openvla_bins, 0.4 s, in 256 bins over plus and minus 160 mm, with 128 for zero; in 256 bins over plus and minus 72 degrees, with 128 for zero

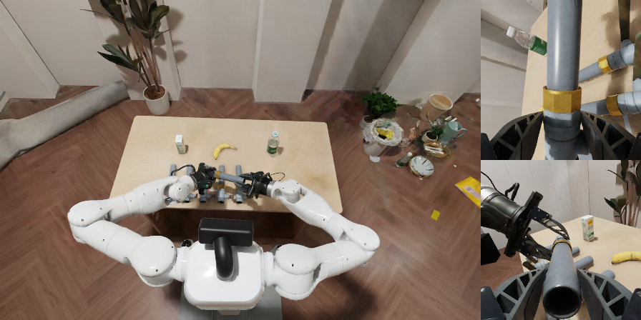R -8 94 1214, -88 -20 44, 46 -63 62, 33. L -126 67 1266, 54 -18 82, -6 97 25, 40. Camera 1273, 2 -54 -84

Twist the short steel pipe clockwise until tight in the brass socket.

127 128 128 55 111 165 56 128 128 128 128 128 128 71
